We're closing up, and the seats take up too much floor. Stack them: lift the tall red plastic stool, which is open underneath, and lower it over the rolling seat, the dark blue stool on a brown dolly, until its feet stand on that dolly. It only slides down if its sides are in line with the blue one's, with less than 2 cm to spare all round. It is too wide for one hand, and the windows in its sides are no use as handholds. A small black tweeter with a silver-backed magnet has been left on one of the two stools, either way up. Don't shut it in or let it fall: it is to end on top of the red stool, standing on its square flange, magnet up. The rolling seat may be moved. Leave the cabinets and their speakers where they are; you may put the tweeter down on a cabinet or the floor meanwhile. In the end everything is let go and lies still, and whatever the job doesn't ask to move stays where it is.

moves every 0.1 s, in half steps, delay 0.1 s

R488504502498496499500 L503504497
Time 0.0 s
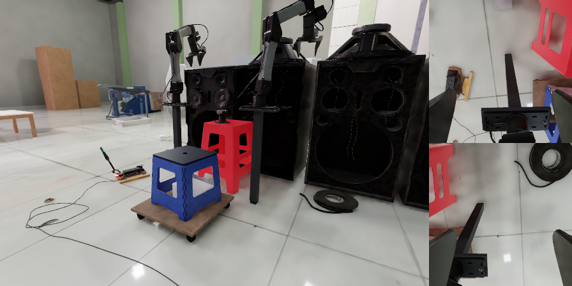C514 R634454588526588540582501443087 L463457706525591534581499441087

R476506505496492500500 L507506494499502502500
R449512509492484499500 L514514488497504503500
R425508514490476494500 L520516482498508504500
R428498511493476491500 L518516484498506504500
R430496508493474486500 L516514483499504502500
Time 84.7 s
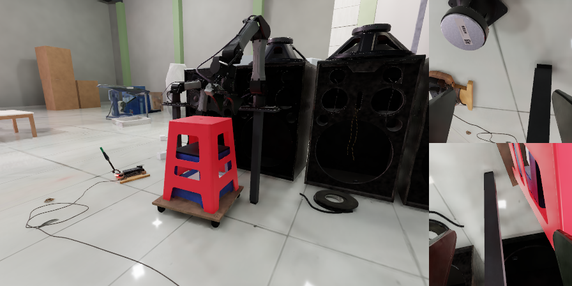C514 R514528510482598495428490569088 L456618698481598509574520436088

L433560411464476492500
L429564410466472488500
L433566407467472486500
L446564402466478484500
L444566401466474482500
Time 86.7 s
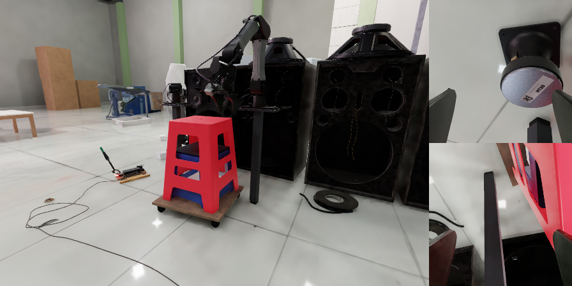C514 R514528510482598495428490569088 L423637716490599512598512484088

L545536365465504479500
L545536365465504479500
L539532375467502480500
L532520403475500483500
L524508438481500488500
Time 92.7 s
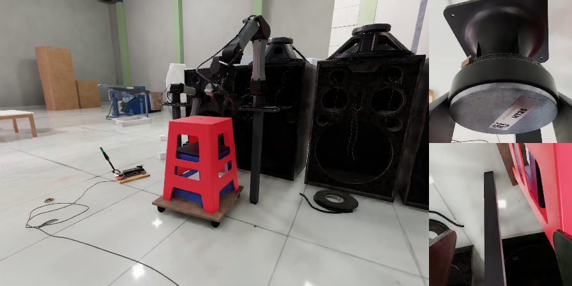C514 R514528510482598495428490569088 L448632684496600493580499440080

L595414501509546495490
L598412498509544495490
L598410489509544495490
L597410480506544496490
L594406467503546499490
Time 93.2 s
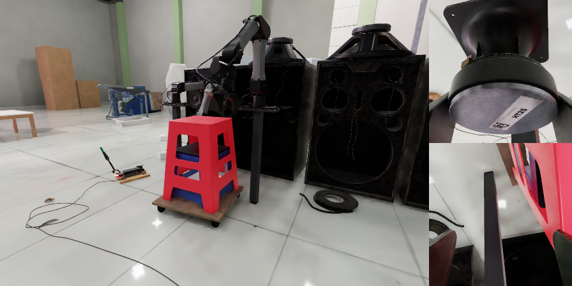C514 R514528510482598495428490569088 L463620679496600496557499418080

L588402461499546502490
L585394453499546502490
L581390447498546504490
L575384440498546504490
L573382435500548504490
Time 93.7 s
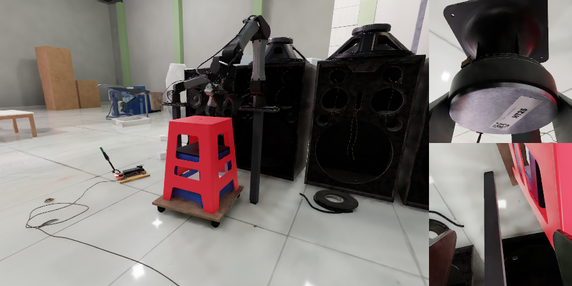C514 R514528510482598495428490569088 L483604668498600499523500403080

L567374433500548504490
L562370430500548504490
L553364431500550504490
L544362432500552506490
L536356430500552504490
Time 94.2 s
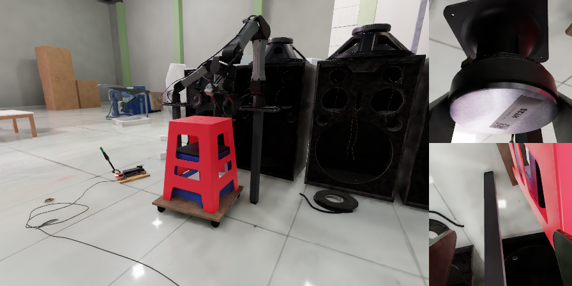C514 R514528510482598495428490569088 L496586652498600500491500400080

L534354430500554504490
L532348429501554503490
L530346428502556501490
L524344428501556498490
L517344429500556500490
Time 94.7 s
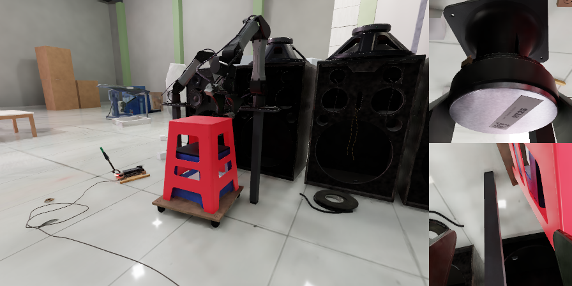C514 R514528510482598495428490569088 L501567638496600501461499408080

L508348430500556500490
L504350428500556500490
L498354426501558498490
L495354424501558498490
L494360420500558496490
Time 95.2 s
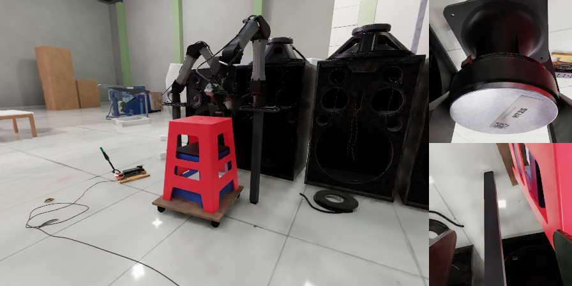C514 R514528510482598495428490569088 L502545620495600502429498429080

L493364419500558496490
L494376422498552495490
L494384426498548495490
L495394439498542495490
L491402438498540495490
